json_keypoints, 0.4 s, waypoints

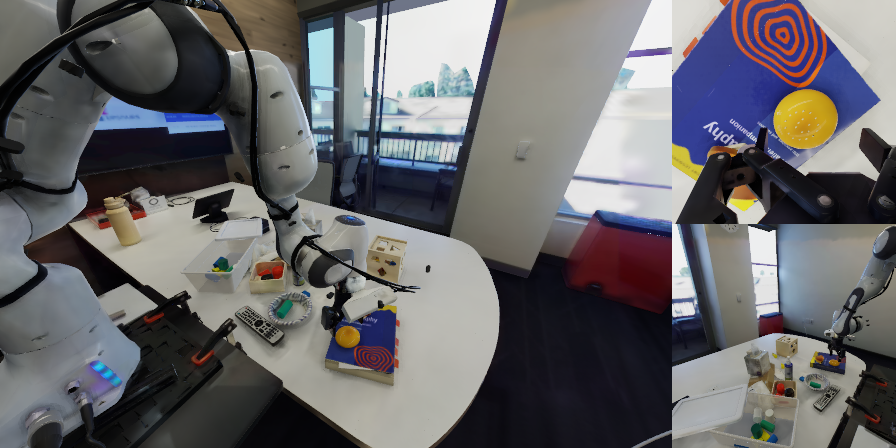R 416 -325 86, 0 1 -100, -86 51 1, 88. Camera -7 -537 643, 78 45 -43, 50 -87 -1
{"arm": {"points": [415.8, -326.4, 205.7, 461.7, -353.1, 85.4, 369.4, -297.8, 86.1]}}

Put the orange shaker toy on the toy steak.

{"arm": {"points": [417.6, -329.5, 180.5, 463.3, -356.4, 60.1, 370.8, -301.1, 60.9]}}
